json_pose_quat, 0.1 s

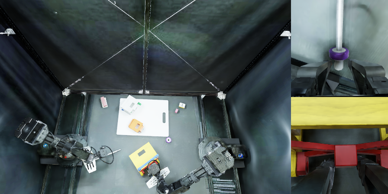R -104 -50 55, 57 42 -71, 59 -81 0, 22. L -74 338 21, -6 10 -99, -91 -42 1, 33. Camera -177 10 1254, 42 -2 -91, 2 -100 3
{"right": {"position": [-0.104, -0.050, 0.055], "rotation": [0.121, -0.878, -0.286, -0.363], "gripper": 0.022}, "left": {"position": [-0.074, 0.338, 0.021], "rotation": [0.028, -0.842, 0.536, 0.051], "gripper": 0.033}}

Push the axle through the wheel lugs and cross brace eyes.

{"right": {"position": [-0.102, -0.051, 0.054], "rotation": [0.119, -0.880, -0.284, -0.362], "gripper": 0.000}, "left": {"position": [-0.075, 0.337, 0.021], "rotation": [0.032, -0.837, 0.543, 0.050], "gripper": 0.034}}
